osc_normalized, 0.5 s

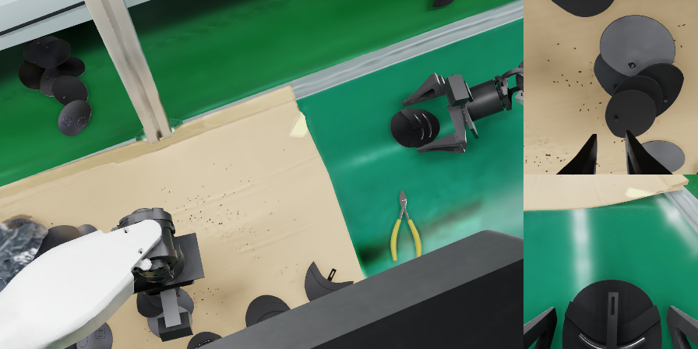R 450 -390 14, 16 87 -47, 98 -18 0, 88. L 352 93 66, -2 0 -100, 16 99 0, 22. Camera 150 30 989, 31 -13 -94, -38 -92 0

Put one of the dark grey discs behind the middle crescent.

[-0.041, -0.128, 0.234, -0.001, -0.002, -0.003, -0.96, 0.059, 0.028, -0.133, 0.038, 0.228, 0.009, 0.47]
